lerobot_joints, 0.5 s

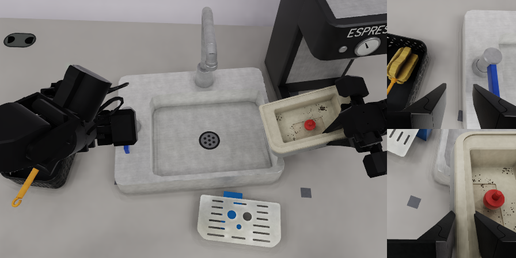R joints -7 104 67 -52 -33 -114, 330 -266 145, 10 54 -83, 93 25 27, 21. L joints -33 78 49 -26 -22 -33, 318 203 174, 60 7 -80, 12 -99 0, 30. Camera -4 -6 710, 52 2 -85, 4 -100 0
{"right_j1.pos": -7.0, "right_j2.pos": 103.7, "right_j3.pos": 66.7, "right_j4.pos": -51.7, "right_j5.pos": -33.0, "right_j6.pos": -114.3, "right_grip.pos": 26, "left_j1.pos": -33.3, "left_j2.pos": 78.0, "left_j3.pos": 48.6, "left_j4.pos": -26.2, "left_j5.pos": -22.3, "left_j6.pos": -32.8, "left_grip.pos": 38}

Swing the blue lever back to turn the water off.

{"right_j1.pos": -20.0, "right_j2.pos": 122.8, "right_j3.pos": 83.2, "right_j4.pos": -71.5, "right_j5.pos": -35.0, "right_j6.pos": -128.7, "right_grip.pos": 0, "left_j1.pos": -33.3, "left_j2.pos": 78.0, "left_j3.pos": 48.6, "left_j4.pos": -26.2, "left_j5.pos": -22.3, "left_j6.pos": -32.8, "left_grip.pos": 38}
